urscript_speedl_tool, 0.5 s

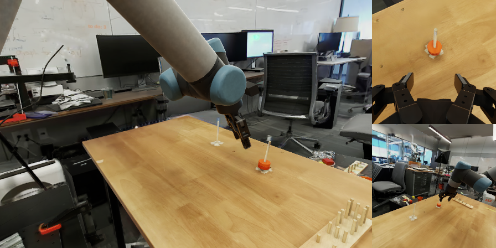R 157 268 620, 35 94 5, 13 1 -99, 65. Camera 381, -2 32 95, 100 5 0

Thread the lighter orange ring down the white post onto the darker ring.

halt
